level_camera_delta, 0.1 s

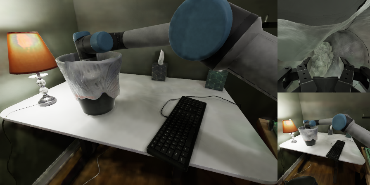R -205 316 600, 16 98 -9, -98 16 7, 58. Camera 389, 0 44 90, 100 0 0

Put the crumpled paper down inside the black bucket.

R500497500500500500501
